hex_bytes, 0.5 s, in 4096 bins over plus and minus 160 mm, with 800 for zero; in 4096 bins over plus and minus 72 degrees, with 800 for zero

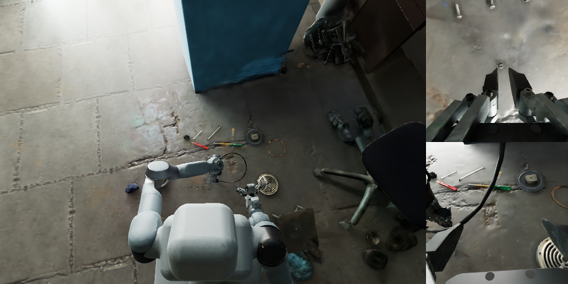R 192 1327 219, -11 59 80, 99 -2 15, 101. L 3 1529 289, -1 100 1, -98 -1 17, 14. Camera 1554, 0 94 33, 100 0 0

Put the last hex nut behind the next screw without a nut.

8008008008008008000007FC7F6870800800800DC3
